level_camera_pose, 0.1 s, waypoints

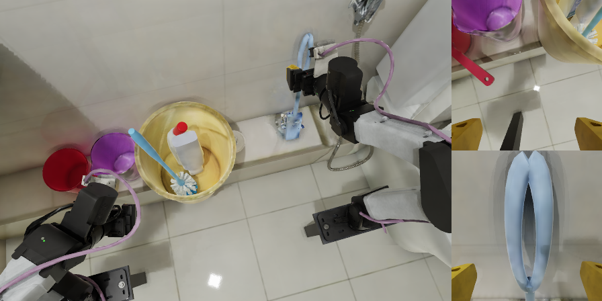R 218 704 469, -21 43 88, 97 -4 25, 80. L -268 755 99, 0 91 41, 100 1 -2, 70. Camera 1078, 0 95 31, 100 0 0
R554676367479543588597496525080 L433689275500591541600501498070

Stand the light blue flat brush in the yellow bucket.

R553680372479550584597497526076 L433689275501591541600500498070
